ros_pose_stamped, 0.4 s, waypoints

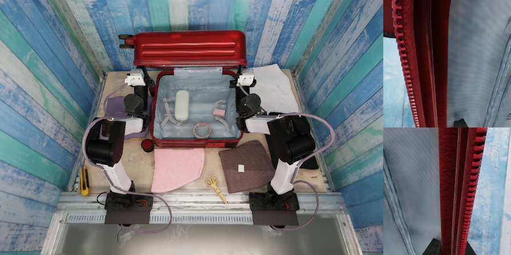R 478 -169 327, 90 0 44, -4 -100 9, 10. L 480 237 334, 89 -2 46, -5 -100 5, 11. Camera -170 18 947, 50 2 -87, 0 -100 -2
right_pose: {position: {x: 0.4781, y: -0.1690, z: 0.3267}, orientation: {x: 0.530, y: 0.027, z: 0.847, w: 0.040}}
right_gripper: {position: 0.0099}
left_pose: {position: {x: 0.4804, y: 0.2373, z: 0.3340}, orientation: {x: 0.517, y: 0.008, z: 0.855, w: 0.036}}
left_gripper: {position: 0.0107}

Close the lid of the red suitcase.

right_pose: {position: {x: 0.4839, y: -0.1683, z: 0.3347}, orientation: {x: 0.514, y: 0.036, z: 0.857, w: 0.005}}
right_gripper: {position: 0.0038}
left_pose: {position: {x: 0.4531, y: 0.2378, z: 0.3524}, orientation: {x: 0.484, y: 0.034, z: 0.874, w: 0.015}}
left_gripper: {position: 0.0048}
